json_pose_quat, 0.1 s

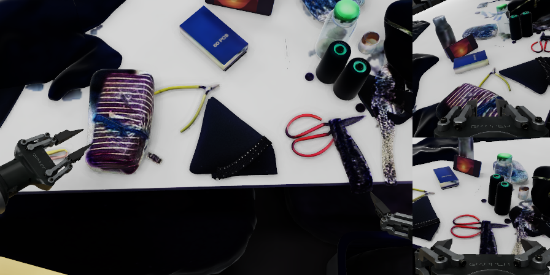R 303 -333 171, 78 24 -57, 30 -95 1, 102. L 401 221 171, 61 -62 -49, -78 -57 -24, 30. Camera 111 7 969, 34 -1 -94, -3 -100 0
{"right": {"position": [0.303, -0.333, 0.171], "rotation": [0.064, -0.876, -0.136, -0.458], "gripper": 0.102}, "left": {"position": [0.401, 0.221, 0.171], "rotation": [0.130, 0.741, -0.443, 0.488], "gripper": 0.030}}

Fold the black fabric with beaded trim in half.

{"left": {"position": [0.418, 0.199, 0.167], "rotation": [0.136, 0.707, -0.502, 0.478], "gripper": 0.028}}
